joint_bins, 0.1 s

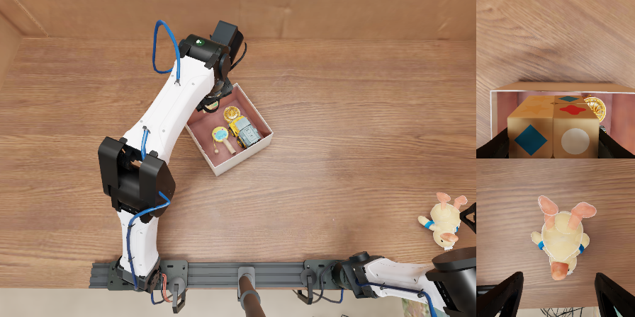R joints -70 94 79 -72 -9 -65, 130 -530 151, 16 -1 -99, -8 -100 0, 62. L joints -24 124 118 -73 -16 -55, 445 108 149, 27 17 -95, 55 -84 0, 50. Camera 63 35 791, 31 -2 -95, 0 -100 2

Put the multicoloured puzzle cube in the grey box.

128 128 128 128 128 128 171 128 128 128 128 128 128 91
